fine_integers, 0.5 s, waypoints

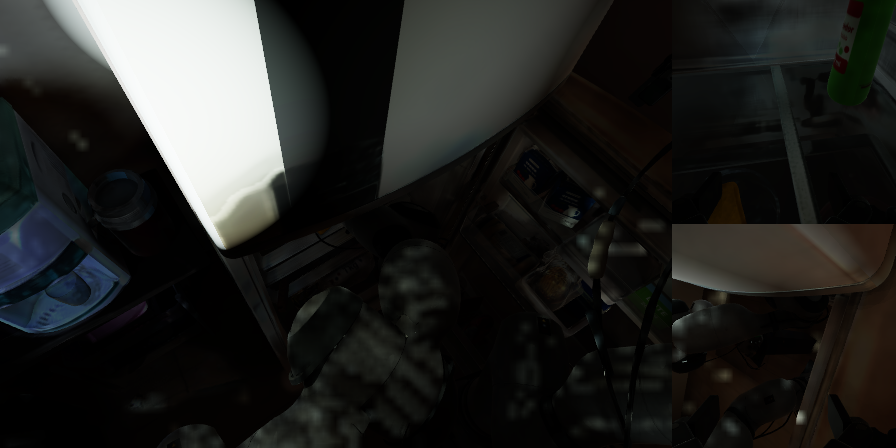R 276 -456 499, -14 64 -75, 42 -65 -63, 89. L 582 -117 49, 82 7 -57, 9 -100 0, 89. Camera 16 62 906, 46 -16 -87, -33 -95 0
27636,-45607,49869,-23514,-5876,-308,8920,58197,-11696,4926,-27466,-1200,-14402,8897

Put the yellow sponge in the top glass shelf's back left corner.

27630,-45607,49869,-23502,-5891,-292,8920,49249,-8119,4784,-27026,-4227,-12521,8857
